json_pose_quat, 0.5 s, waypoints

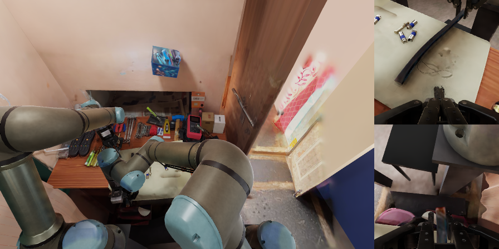R 174 258 9, -25 -5 -97, -17 98 0, 19. L 418 355 22, -53 -41 -75, -61 79 0, 0. Camera -80 -18 912, 63 0 -78, 0 -100 0
{"right": {"position": [0.174, 0.258, 0.009], "rotation": [0.128, 0.086, -0.988, 0.014], "gripper": 0.019}, "left": {"position": [0.418, 0.355, 0.022], "rotation": [0.337, 0.300, -0.885, 0.115], "gripper": 0.000}}

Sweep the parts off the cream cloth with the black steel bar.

{"right": {"position": [0.175, 0.258, 0.010], "rotation": [0.128, 0.087, -0.988, 0.014], "gripper": 0.000}, "left": {"position": [0.417, 0.355, 0.015], "rotation": [0.338, 0.301, -0.884, 0.115]}}
